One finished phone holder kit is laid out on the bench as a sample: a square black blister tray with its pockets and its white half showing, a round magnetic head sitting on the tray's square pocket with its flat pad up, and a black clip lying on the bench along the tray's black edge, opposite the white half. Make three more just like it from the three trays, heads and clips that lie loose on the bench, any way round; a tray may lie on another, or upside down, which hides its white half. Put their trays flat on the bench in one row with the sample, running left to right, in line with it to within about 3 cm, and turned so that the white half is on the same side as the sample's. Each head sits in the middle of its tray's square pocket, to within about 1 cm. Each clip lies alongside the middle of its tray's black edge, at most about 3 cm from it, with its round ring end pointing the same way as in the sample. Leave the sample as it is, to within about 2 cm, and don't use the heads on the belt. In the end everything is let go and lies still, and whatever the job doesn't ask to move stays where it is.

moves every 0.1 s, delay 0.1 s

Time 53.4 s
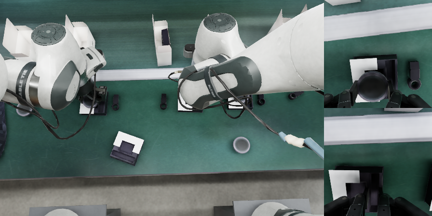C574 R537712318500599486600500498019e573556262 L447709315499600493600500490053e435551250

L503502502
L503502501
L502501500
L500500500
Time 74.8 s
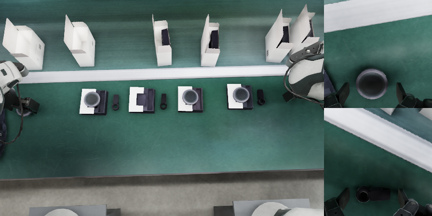C574 R621716323500600500590500545085e600556260 L391713309501600498599499486082e419553252

R501501499500498500460 L498508507502500501460
R501500499500498500460 L498507507502500500460
R501500499500498500460 L498507507502500500460
R501499499500499500467 L498506506502500500465
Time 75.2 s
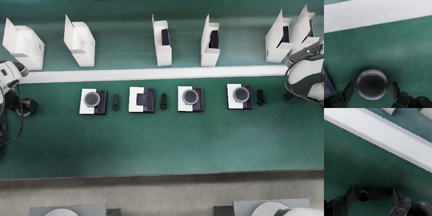C574 R621716323500600500589500545065e600556261 L391714309500600499599499486065e419553252

R500494500500499500478 L497500505501501500475
R500490500500500500481 L497495503500501500482
R498478499500499500481 L500484502500501500482
R495467499500498500481 L504473501500501500482
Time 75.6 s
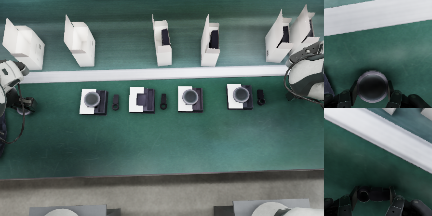C574 R621716323500600500589500546057e600555260 L391714311500600500599500487053e419553253

R480461497499492500490 L520466500
R465459493499486500490 L536462498
R441466489498477500490 L561466496
R423475484498470500490 L579472493
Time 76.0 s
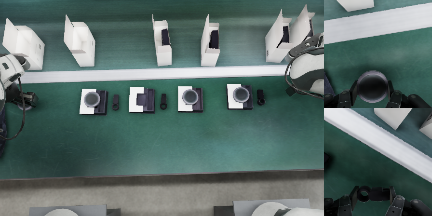C574 R617708325500600501584499554057e597552255 L395709314500600501599500486053e421551249

R409483482498465500490 L592479491
R404487481498462499490 L597483490
R404489481499460499490 L596484490
R407490482499460498490 L594485491
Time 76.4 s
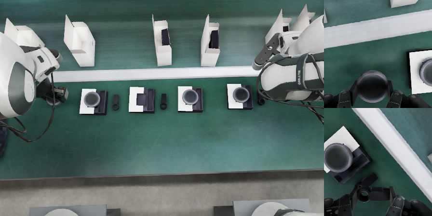C574 R590704323499600501561500580057e590549250 L422705316501600502599499485053e429548244

R411491483499461498490 L591485492
R415491484500462498490 L590485494
R429496486499467498490 L589485497
R443499489499472498490 L588485500498499502490
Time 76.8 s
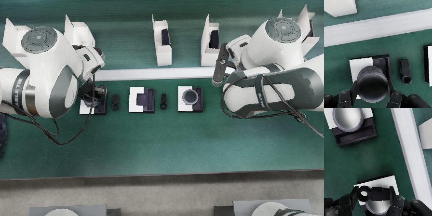C574 R561703320499600501525500597057e583548248 L452703316502600501599498485053e436548243

R465510494499481498490 L583488502498499503490
R480520497499488498490 L578492503498499503490
R491528499499494498490 L561501503498499503490
R496533501 L546509504498499503490
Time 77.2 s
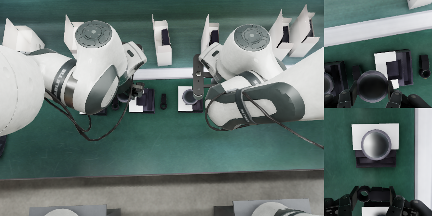C574 R549705317500600501504499600057e580549250 L479699316503600502599497485053e442549243

R498528502 L524519503498499504490
R498522502 L509527503498499504490
R498513503 L501527503499499503490
R498506503 L498524505
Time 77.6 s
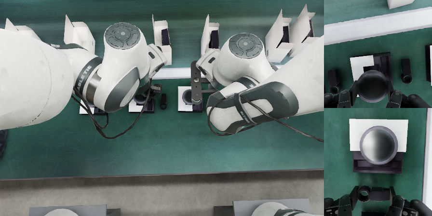C574 R549713316499600500501500600057e580553258 L489704316502600499599498485053e446552249

R499501503 L497516506
R499499502 L497508506
R500499502 L497502506
L497498506502500503490
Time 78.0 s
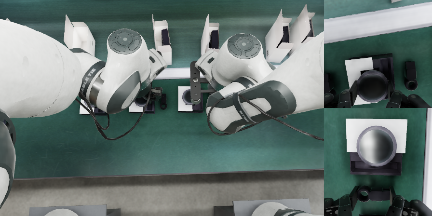C574 R548714317500600500502500600057e579554259 L489710316502600498599497486053e448555254

L497498506502500503490
L497498506
L498498505
L498498504
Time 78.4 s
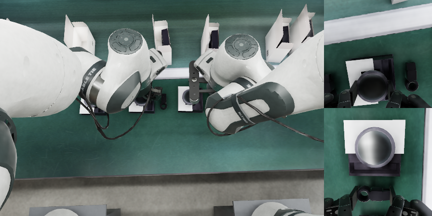C574 R548714317501600501503499600057e578554259 L489710316501600499599499486053e448555254

L498499502
hold
L498499499
L499499498
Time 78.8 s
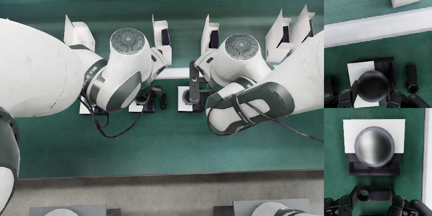C574 R548714317501600501503499600057e578554259 L489710318500600501599500486053e449555254

L499499498
L499499498
L499499498
L499499498
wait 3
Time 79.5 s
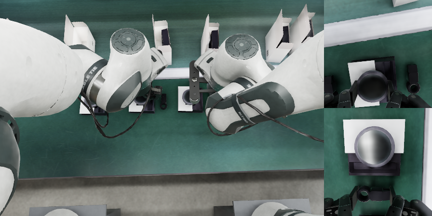C574 R548714317501600501503499600057e578554259 L488710317500600500599500486053e449555254

hold
R500501499 L500498500500500500523
R501503499 L500498500500500500523
R501503499499500500520 L500496500500500499523
R501503499499500500520 L500494499500500499515
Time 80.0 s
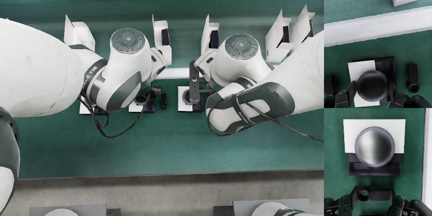C574 R548714317501600501503499600057e578554259 L488710317500600500599500486065e449555254

R501500498499501500520 L499485498500500500506
R501498498499501501511 L498477496
R501489498 L499465496
R501480497 L500455496
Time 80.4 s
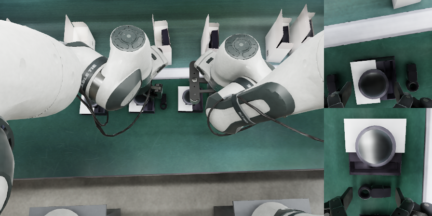C574 R549714317501600500503500600076e579554258 L488707318499600500599501486076e448553251

R506469496 L500453497
R512462494 L500454497
R529462489 L499465497
R545464484 L499476497499502497500
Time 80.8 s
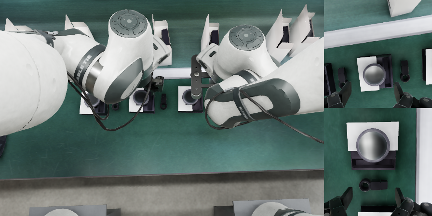C574 R550707318501600500505500600076e580550252 L489694318498600501599502487076e445549243

R564466478 L499488497498502497500
R576467474 L498497496498502497500
R575470474 L498501496498502498500
R569472475 L499502496498502498500
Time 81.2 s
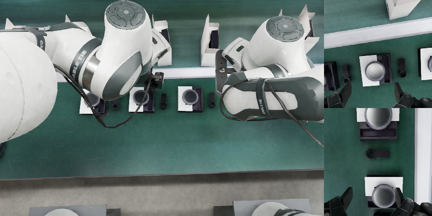C574 R567697315500600499505501600076e582545239 L488689318498600501599502487076e444547239

R549479479 L499502497499502498500
R532486484 L500502497499502498500
R516492488 L499502498
R506497492 L499502498
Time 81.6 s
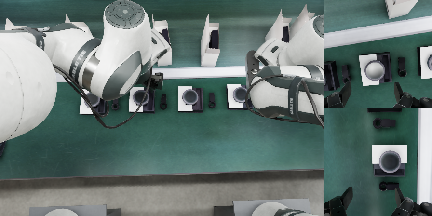C574 R582691311501600499505501600076e583543227 L488689318499600500599501486076e444547239

R502500494
R502501495
R501501496
R501501496
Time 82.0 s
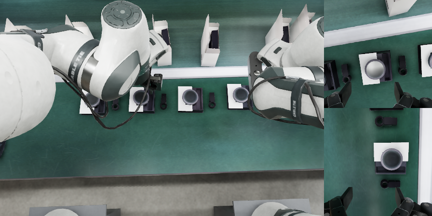C574 R583690310501600499504500600076e583543225 L488689317499600499599500485076e443547239

R502501497
R502500498
hold
hold
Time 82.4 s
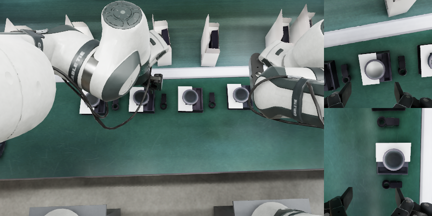C574 R583690309500600499504501600076e583543225 L488689317500600499599500485076e443547239

hold
hold
hold
hold
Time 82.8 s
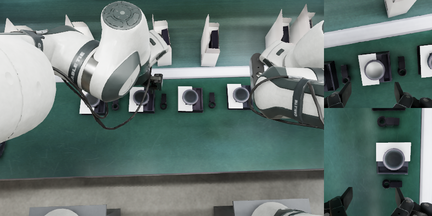C574 R584690309500600499504501600076e583543224 L488689317500600500599500485076e443547239

hold
hold
hold
hold
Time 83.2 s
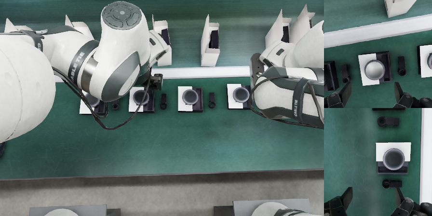C574 R584690309500600499504501600076e583543224 L488689317500600500599500485076e443547239

hold
hold
hold
hold
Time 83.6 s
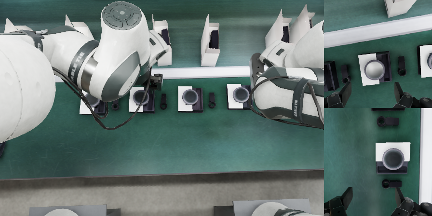C574 R584690309500600500504500600076e583543224 L488689317500600500599500485076e443547239

hold
hold
hold
hold
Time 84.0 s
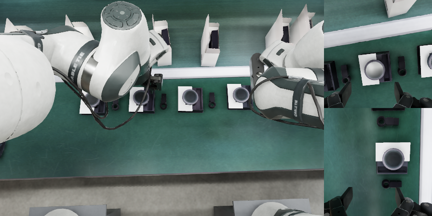C574 R584690309500600500504500600076e583543224 L488689317500600500599500485076e443547239

done
